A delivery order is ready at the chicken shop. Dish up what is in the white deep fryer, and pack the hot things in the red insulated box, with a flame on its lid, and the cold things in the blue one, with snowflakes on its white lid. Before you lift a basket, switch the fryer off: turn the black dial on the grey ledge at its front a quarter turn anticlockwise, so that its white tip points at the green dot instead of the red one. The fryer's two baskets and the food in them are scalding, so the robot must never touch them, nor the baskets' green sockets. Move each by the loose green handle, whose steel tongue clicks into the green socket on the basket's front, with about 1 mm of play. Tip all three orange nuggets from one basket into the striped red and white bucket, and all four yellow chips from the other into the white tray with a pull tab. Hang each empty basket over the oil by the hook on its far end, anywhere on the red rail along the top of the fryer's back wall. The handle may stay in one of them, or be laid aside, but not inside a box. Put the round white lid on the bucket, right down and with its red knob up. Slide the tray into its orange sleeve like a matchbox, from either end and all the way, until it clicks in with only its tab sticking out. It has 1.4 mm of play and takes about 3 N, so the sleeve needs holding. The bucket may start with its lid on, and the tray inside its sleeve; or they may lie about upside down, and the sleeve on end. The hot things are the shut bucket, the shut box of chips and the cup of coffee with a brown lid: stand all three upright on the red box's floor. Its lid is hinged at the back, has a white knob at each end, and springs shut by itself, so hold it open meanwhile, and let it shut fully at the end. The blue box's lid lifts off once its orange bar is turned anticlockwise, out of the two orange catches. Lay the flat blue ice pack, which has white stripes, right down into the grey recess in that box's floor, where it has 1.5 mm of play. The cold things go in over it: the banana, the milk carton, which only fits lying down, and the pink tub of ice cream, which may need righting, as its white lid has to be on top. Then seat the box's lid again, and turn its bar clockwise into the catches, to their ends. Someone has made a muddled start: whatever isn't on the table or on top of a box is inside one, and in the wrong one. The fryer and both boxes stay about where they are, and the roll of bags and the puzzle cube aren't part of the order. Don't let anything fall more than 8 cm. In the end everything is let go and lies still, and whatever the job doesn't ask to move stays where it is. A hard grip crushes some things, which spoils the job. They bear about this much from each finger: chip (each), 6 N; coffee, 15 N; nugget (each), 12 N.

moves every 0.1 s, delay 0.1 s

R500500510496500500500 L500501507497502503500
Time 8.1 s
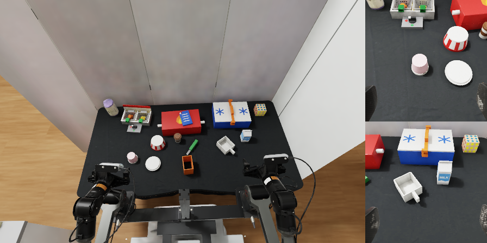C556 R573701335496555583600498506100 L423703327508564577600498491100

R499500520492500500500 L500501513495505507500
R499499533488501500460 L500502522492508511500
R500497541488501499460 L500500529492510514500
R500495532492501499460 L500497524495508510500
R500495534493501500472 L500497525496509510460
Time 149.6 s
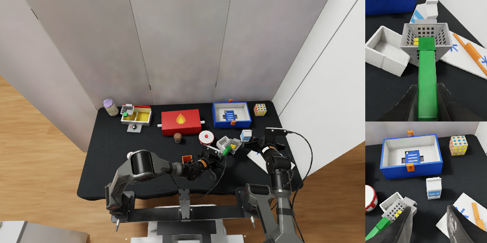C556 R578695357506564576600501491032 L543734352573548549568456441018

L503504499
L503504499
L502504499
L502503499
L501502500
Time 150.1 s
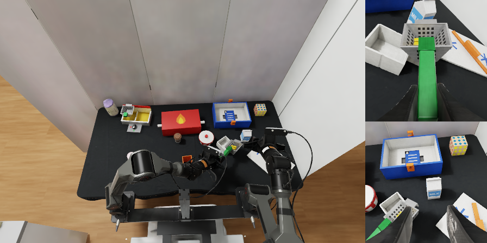C556 R578695357506564576600501491032 L544734352573549547567456440018

hold
hold
hold
hold
L499501502497500497490
L499501503493499495490
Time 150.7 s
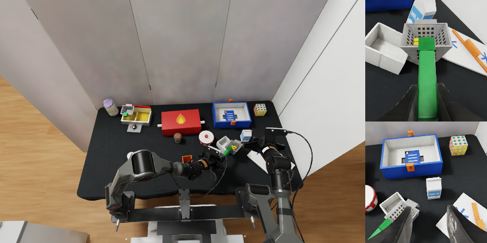C556 R578695357506564576600501491032 L544735352574549547567456441018

L498502504487499491490
L496504504484499488490
L494505503482499487490
L495504503482499486490
L496501503482499485490
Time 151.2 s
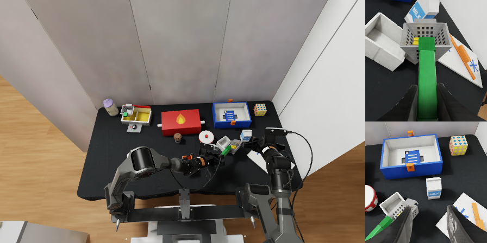C556 R578695357506564576600501491032 L544736354579546540561436453018

L496499503482499484490
L496499503482499484490
L495499503482499484490
L495499503482498484490
L495498503482498485490
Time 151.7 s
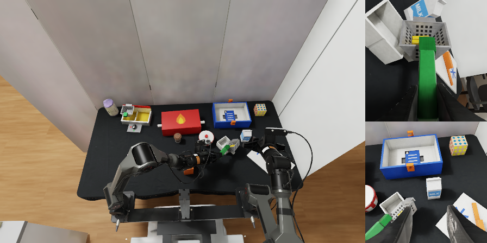C556 R578695357506564576600501491032 L542736356587537532545414476018

L495497504484498486490
L495497503485498486490
L495497503487498487490
L494497502487498488490
L494497502488498489490
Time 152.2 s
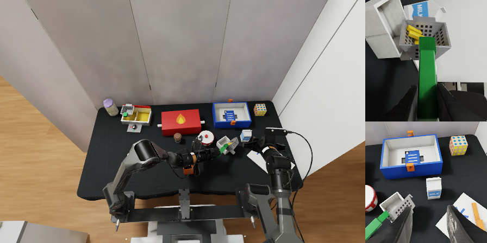C556 R578695357506564576600501491032 L541736358592527529529404497018

L495498502488498489490
L495498503489498489490
L494498503489498490490
L494498502489498490490
L494498502489497490490
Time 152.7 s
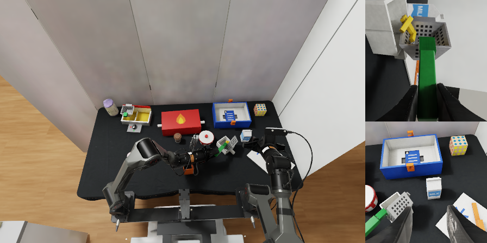C556 R578695357506564576600501491032 L539736360594519528516402514018

L496498501493498492490
L496498500496499495490
L497498500
L497498500
L497499499
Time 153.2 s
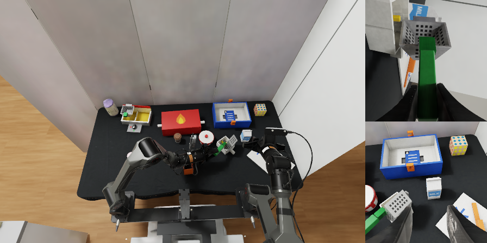C556 R578695357506564576600501491032 L539736360595516529510403521018

L497499499
L498499499
hold
hold
hold
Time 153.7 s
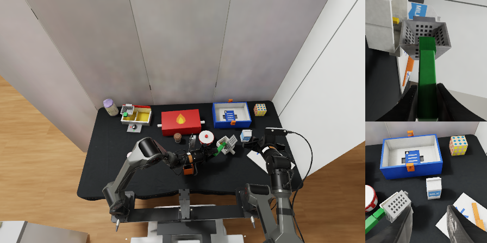C556 R578695357506564576600501491032 L538735360595515528509403521018

hold
hold
hold
R498508501497497498500 L499488501
R496515503493493496500 L499476502501500501490
R494526505489489495500 L496468507508500503490
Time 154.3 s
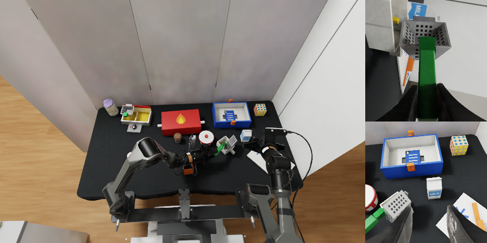C556 R578696357505565576600500493032 L538734360595515529509403521018

R492534506485485494500 L494465513515500505490
R490538506484483494500 L491470516520501508490
R489539507485482495500 L488476517522501510490
R490540507485481496500 L484483517523500511490
R490539507486481497500 L481486517523500512490
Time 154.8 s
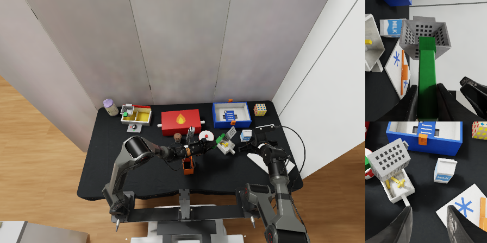C556 R574709359497579561598491516032 L535722366594515531516401499018

R489540507487480498500 L474491518522499514490
R489542507488480498500 L469494519521498515490
R489543507489481499500 L465498518519497516490
R490544507490482500500 L463501517517496516490
R491534506492486501500 L470502512513496513490
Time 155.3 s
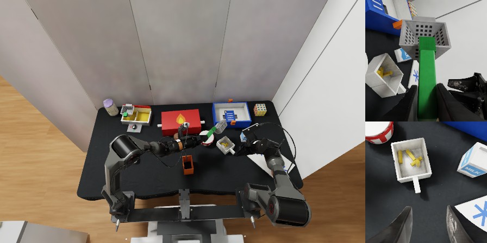C556 R569728362484590540588494547032 L521719374589524539537412470018

R492533506494489501500 L469504512512496512490
R491535507495491501500 L465506513511495513490
R492534507496491501500 L465506512510495512490
R494522504498495501500 L462507513509494512490
R497511502 L460507513509493513490
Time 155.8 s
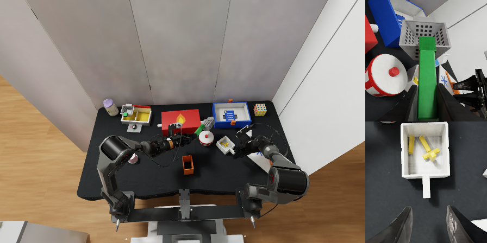C556 R566740364479593531581499559032 L509722378583531547551423461018

R498505500 L459507513509492513490
R498504498 L457507514509491513490
R498503498 L456507514508491512490
R498503498 L455507514508491512490
R499502499 L469505510505494509490
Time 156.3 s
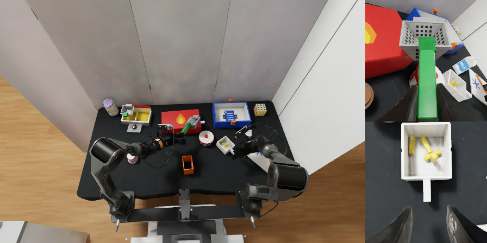C556 R566742364478593530581499559032 L490725382571538559568440457018

R499502499 L469503509505493509490
L464502510506492509490
L458503510507491511490
L468502509505493508490
L468501509505493508490
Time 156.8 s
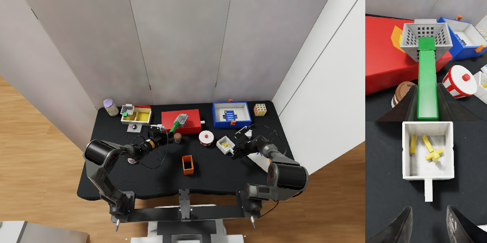C556 R566742364478593530581500559032 L477727385561541568578453459018

L464500510506491508490
L459500510507490510490
L455500511507489510490
L455499512507489510490
L455500512507489510490
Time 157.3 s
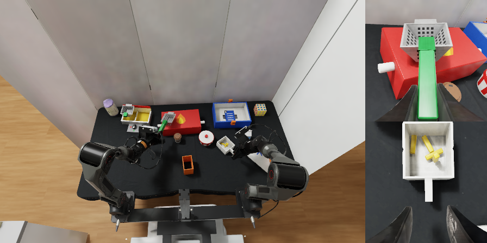C556 R566742364478593530581500559032 L459729388545543578589470465018

L470499508505492507490
L470500509503492507490
L466502510502490508490
L459504512503489510490
L469503509501491507490
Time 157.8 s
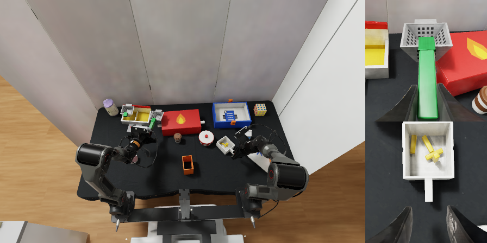C556 R566742364478593530581500559032 L445729392530544585595484475018

L470505511500491507490
L468508514499491507490
L467510516499491508490
L474508514499492506490
L482507515499494504490
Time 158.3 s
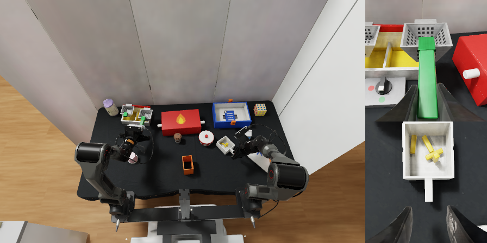C556 R566742364478593530581500559032 L433731396517545588599494484018

L487506517499495503490
L490505518499496502490
L491504515499497501490
L494504513498497500490
L497504511498498499490
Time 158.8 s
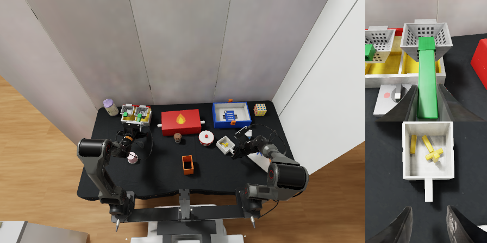C556 R566742364478593530581500559032 L429733402511545589599500488018

L499504510
L500504510
L500504510
L500504510
L500504507
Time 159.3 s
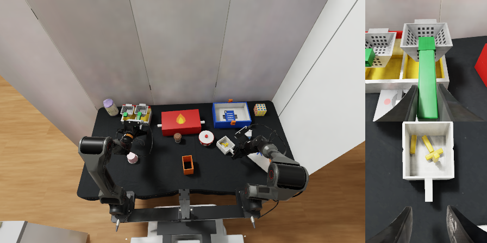C556 R566742364478593530581500559032 L429733405510545589599500489018

L500503504
L500503502
L500502502
L499502502
L499502502
L500502501
